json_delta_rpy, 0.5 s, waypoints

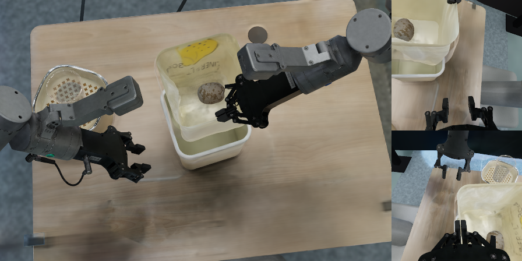R 405 -44 318, -16 80 -57, 98 20 0, 1. L 361 106 265, -8 -65 -76, -94 -21 28, 32. Camera 168 29 1074, 27 -3 -96, -11 -99 0

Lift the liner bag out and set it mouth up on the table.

{"right": {"position": {"x": -2.3, "y": -12.5, "z": 5.3}, "rotation": {"roll": 0.1, "pitch": 0.0, "yaw": 0.5}, "grip": 0.00}, "left": {"position": {"x": 1.9, "y": 1.0, "z": 0.7}, "rotation": {"roll": 0.0, "pitch": -0.4, "yaw": 0.1}, "grip": 0.47}}
